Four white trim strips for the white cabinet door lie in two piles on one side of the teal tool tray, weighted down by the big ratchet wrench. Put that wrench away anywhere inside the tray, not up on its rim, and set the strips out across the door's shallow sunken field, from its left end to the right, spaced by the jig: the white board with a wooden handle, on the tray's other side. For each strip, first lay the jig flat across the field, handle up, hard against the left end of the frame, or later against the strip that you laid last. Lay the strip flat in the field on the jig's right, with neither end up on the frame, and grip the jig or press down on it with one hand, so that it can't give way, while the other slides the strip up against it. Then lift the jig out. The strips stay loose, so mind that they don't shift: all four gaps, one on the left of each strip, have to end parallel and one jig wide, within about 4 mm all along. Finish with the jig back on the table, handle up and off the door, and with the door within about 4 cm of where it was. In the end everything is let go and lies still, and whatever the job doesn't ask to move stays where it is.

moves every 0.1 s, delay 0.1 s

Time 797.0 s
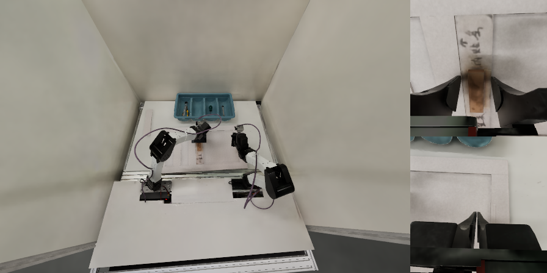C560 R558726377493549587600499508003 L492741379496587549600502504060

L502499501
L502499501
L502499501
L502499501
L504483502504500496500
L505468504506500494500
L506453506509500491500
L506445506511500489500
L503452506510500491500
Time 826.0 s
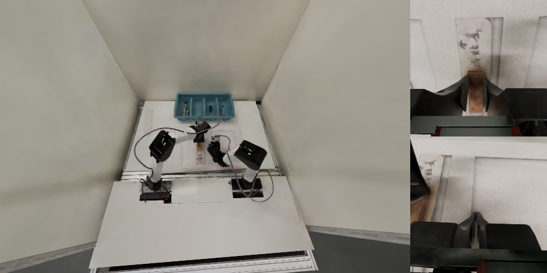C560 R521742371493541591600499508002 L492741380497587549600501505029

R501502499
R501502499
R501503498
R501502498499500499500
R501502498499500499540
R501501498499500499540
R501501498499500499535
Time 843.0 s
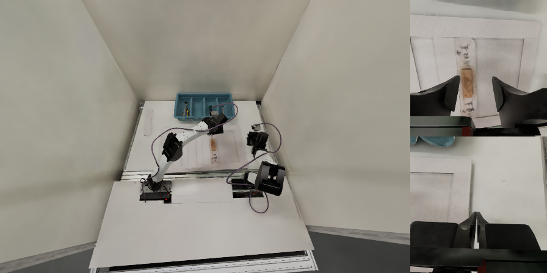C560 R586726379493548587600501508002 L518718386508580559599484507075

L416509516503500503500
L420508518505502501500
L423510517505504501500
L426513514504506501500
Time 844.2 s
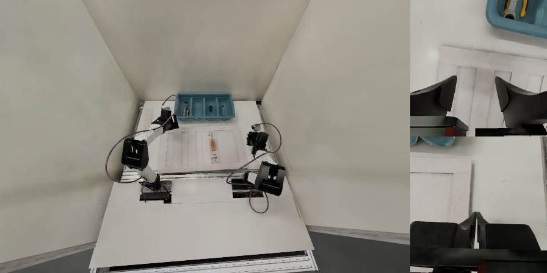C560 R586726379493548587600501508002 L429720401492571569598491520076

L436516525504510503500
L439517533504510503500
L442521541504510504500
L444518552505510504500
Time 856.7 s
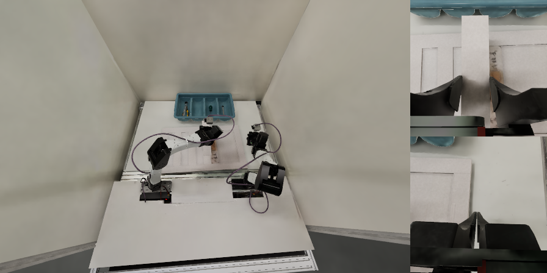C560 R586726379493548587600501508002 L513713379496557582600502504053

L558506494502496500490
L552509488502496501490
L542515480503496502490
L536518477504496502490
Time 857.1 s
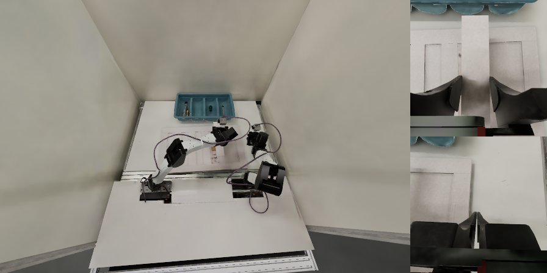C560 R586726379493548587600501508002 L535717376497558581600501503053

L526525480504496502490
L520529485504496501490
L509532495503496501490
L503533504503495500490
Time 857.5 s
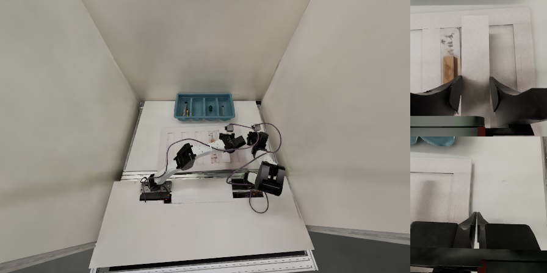C560 R586726379493548587600501508002 L541727370495560580600504503053

L500527510503496498490
L499525513503496497490
L498523513503497498490
L499517514502497497490
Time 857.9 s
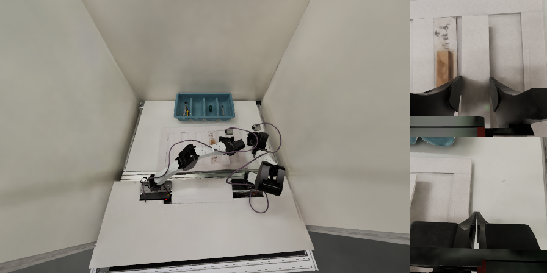C560 R586726379493548587600501508002 L540734370494560580600505504053

L499513514502498497490
L499512512502498498490
L500511508
L501508506
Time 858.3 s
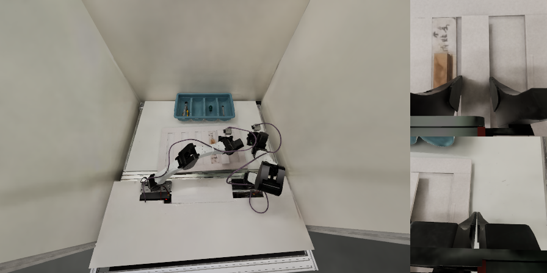C560 R586726379493548587600501508002 L540736372493560580600503506053

L501508505
L501508504
L500508504
L500508504
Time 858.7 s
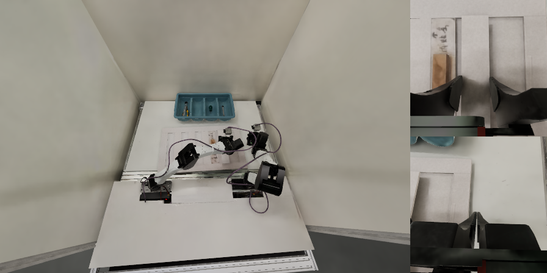C560 R586726379493548587600501508002 L540736373494559580600502506053

L499508504
L499506503
L498503503
L499499503
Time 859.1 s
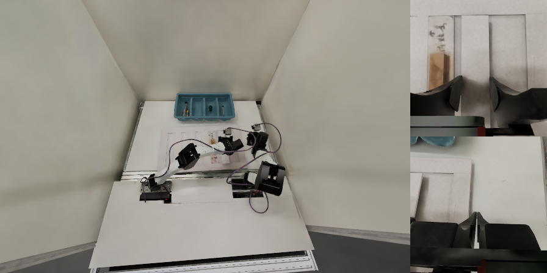C560 R586726379493548587600501508002 L540739373494559580600502506053

L499497502
L499497501
L499497500
L499497500
L499497500
L499497500
L499497500
L499498500
L499498500
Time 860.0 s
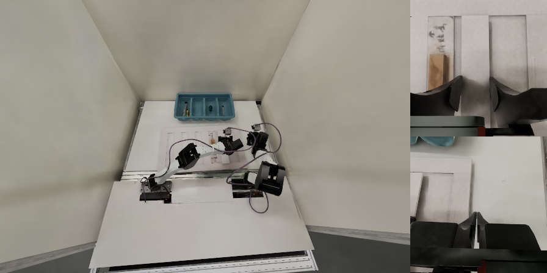C560 R586726379493548587600501508002 L540738374494559580600502507053

L500498500
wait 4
L500501500498500500490
L500503501497500500490
L500505502496500500490
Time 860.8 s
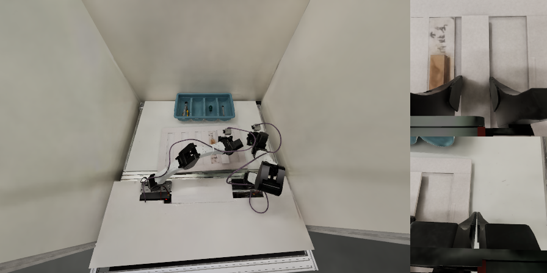C560 R586726379493548587600501508002 L540738374493559581600503507053

L502507503495500499490
L503509504494500498490
L504511503493500498490
L504511500493501498490
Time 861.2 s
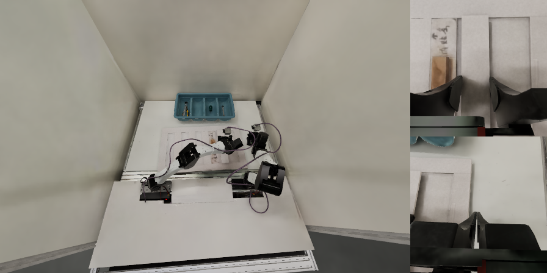C560 R586726379493548587600501508002 L539739375491560580600504508053

L505510498493501497490
L505508499494501497490
L505508502494501497490
L505508504495501497490
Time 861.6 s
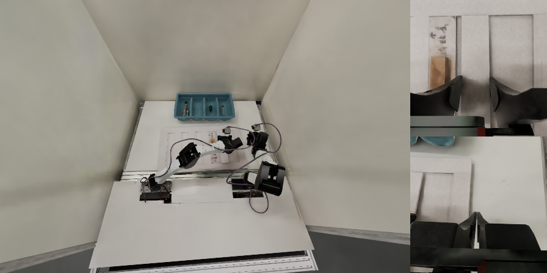C560 R586726379493548587600501508002 L539740376492562578600504508053

L505508506495501497490
L505507504495501498490
L507506502495501497490
L507505502496501497490
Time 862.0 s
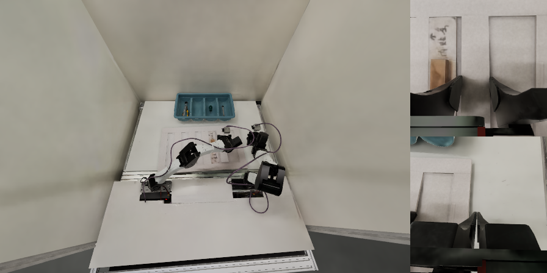C560 R586726379493548587600501508002 L539741377491563577600504508053

L505506501496501497490
L505506501496501497490
L505506501496501497490
L505506501496501497490
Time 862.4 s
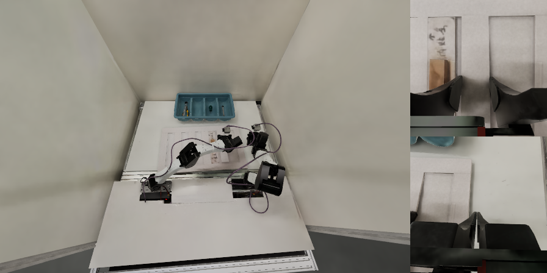C560 R586726379493548587600501508002 L539740377492564577600503508053

L504506501497501498490
L502507501
L501506500
L501506500
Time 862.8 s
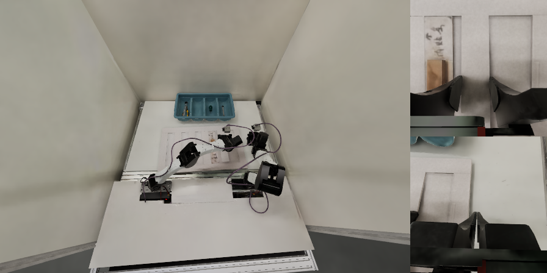C560 R586726379493548587600501508002 L540741377493565576600502507053

L501505500
L501505500
L501504501
L501503500
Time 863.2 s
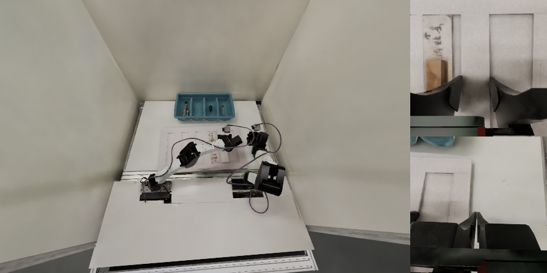C560 R586726379493548587600501508002 L540742377493566575600502507053

hold
hold
hold
hold
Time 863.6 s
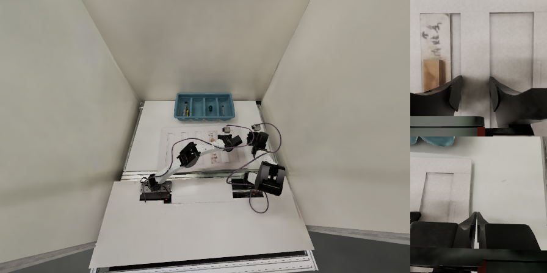C560 R586726379493548587600501508002 L540742377494566575600502507053

hold
L499499500501500500514
L499499500501500500509
L499499500501500501508
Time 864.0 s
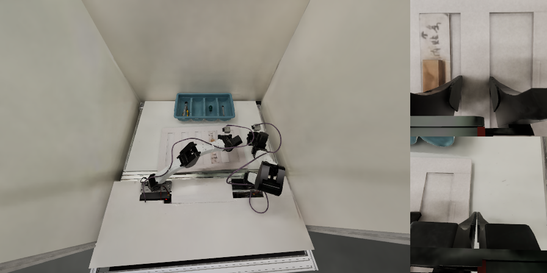C560 R586726379493548587600501508002 L540743377495566575600501507063

L498498499
L497498497
L498498496
L498498497
L498498497
L497498498
L496487509508497502500
L495477521517495503500
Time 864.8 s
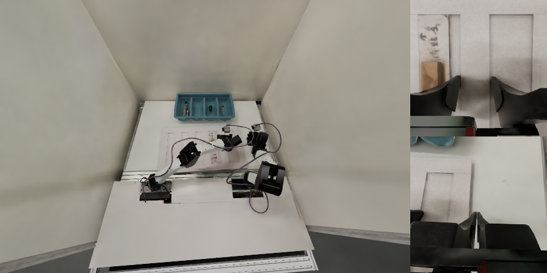C560 R586726379493548587600501508002 L540742378494565576600501507062

L498461521518495499500
L504447518516496494500
L502445512508498491500
L498441508501500489500
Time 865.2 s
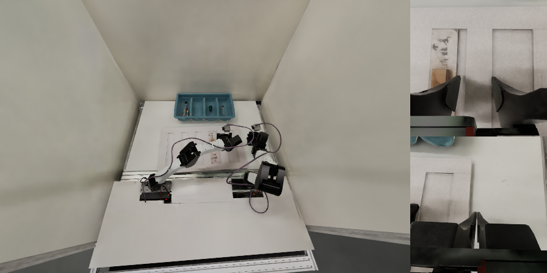C560 R586726379493548587600501508002 L538739382489557581599505510062

R475504488502500500500 L489444505492501490493
R450509476504501500500 L479452501483503491493
R432513469506501500500 L470466499476503494495
R433511472507503501500 L467478496472504495500
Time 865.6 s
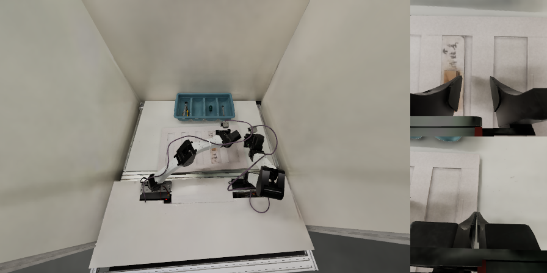C560 R572730373487548587599500514002 L533729383492566575600502510055

R454508486507509501500 L470486491472505496500
R468508496505512502500 L476489487474505496500
R481505504505513502500 L486493487480505495500
R489504508505513502500 L493496490486504493500
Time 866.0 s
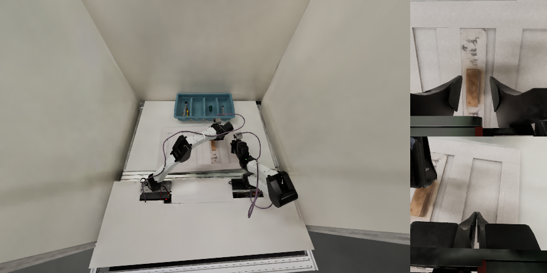C560 R553735367487547588599498516002 L521733381489583554599508508055

R494500509505511502500 L500502494492504492500
R495493510507509503500 L502508496495503493500
R496491509506506503500 L507506502499502491500
R497491508505505503500 L512502506502501490500
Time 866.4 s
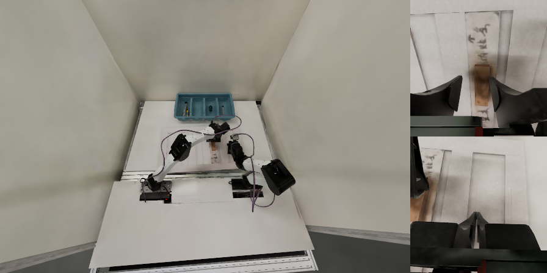C560 R552737368492545589599498510002 L518740378488587547599510506055

R498492507504504502500 L512497507503501490500
R498492506504503502500 L512494508503500490500
R499493506503502501500 L510496507502500491500
R499492506503502502500 L509497506501500492500
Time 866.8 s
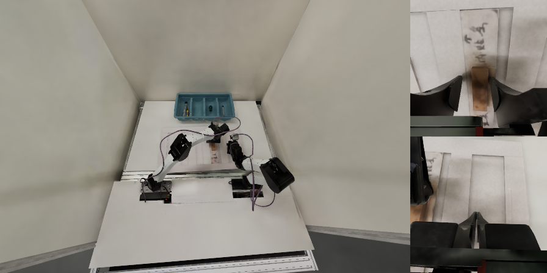C560 R552737369493544589600498508002 L519741379491587549600507505055

R499493505503502501500 L508497505501500493500
R499493505503501501500 L507497504500500494500
R499494504 L506497503500500494500
R498495503 L506497502500500495500
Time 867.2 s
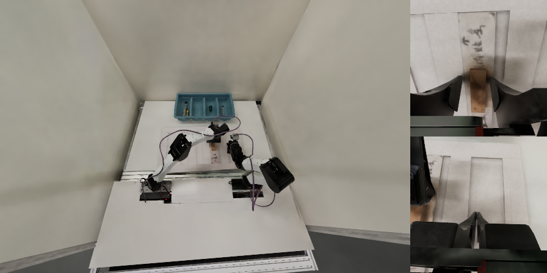C560 R552736370494543590600499507002 L519742380492586550600506505055

R499497502 L505497503500500495500
R499498502 L505497502499500495500
L505497502499500495500
L504497501499500496500
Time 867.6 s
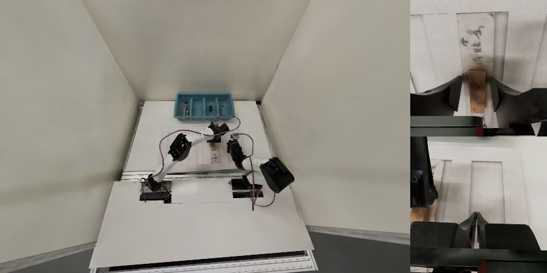C560 R551735370494541591600499507002 L520742380494587549600504505055

L503497501
L502497500
L501497499
L501496499
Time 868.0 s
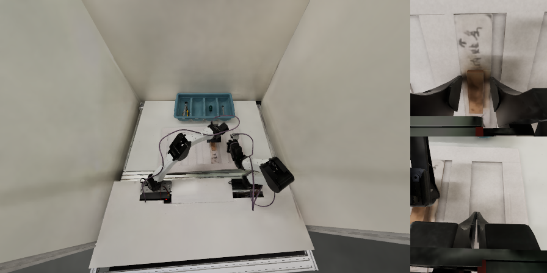C560 R551735370494541591600499507002 L520742380496587549600502505055

L500496500
L500497499
L500496499
L500497499
L500497500
L500497500
L500497500
L500497500
L500497500
L500497500
L500497500
L501497500
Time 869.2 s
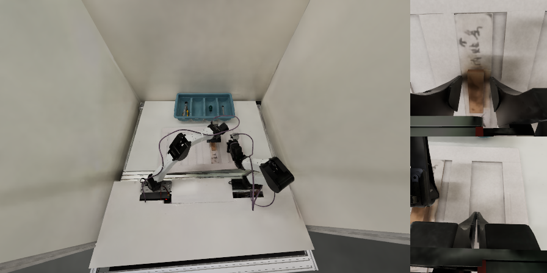C560 R551735370494542591600499507002 L520742380496587549600502505055

L501497501
L501498501
hold
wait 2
R499506502 L501499501501500500486
